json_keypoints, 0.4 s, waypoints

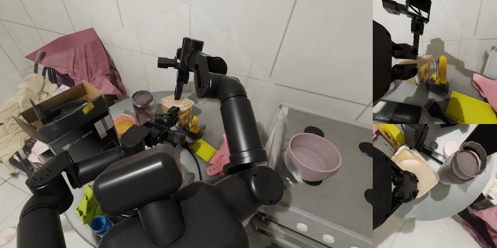R 638 -340 129, 14 22 -97, 88 -47 2, 0. L 522 -278 134, 55 -76 -35, -20 29 -94, 13. Camera -111 20 808, 60 -33 -73, -50 -87 -1
{"right": {"points": [621.3, -366.3, 245.1, 629.0, -335.5, 128.9, 646.6, -345.0, 129.3]}, "left": {"points": [456.4, -186.7, 176.5, 518.7, -272.9, 118.6, 525.5, -282.5, 149.7]}}

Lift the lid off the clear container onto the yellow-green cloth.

{"right": {"points": [616.9, -368.3, 250.3, 606.2, -328.9, 134.1, 655.7, -355.2, 134.1]}, "left": {"points": [452.2, -191.3, 181.9, 514.5, -280.8, 130.9, 518.4, -286.5, 149.6]}}
